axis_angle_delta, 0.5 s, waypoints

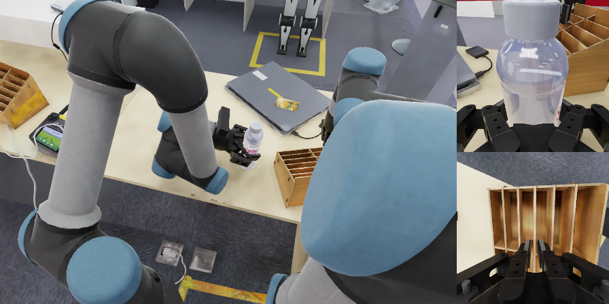R 433 -159 136, -1 0 -100, -94 -35 1, 11. L 461 33 68, 16 -89 -42, -98 -18 0, 41. Camera -120 -5 753, 62 14 -77, 22 -98 0

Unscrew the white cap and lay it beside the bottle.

right position: 1.3 10.4 9.5; rotation: 0.19 -0.79 0.58 0.6; gripper: 5.7
left position: 0.0 0.1 -0.2; rotation: 0.50 0.81 0.32 0.3; gripper: 0.3
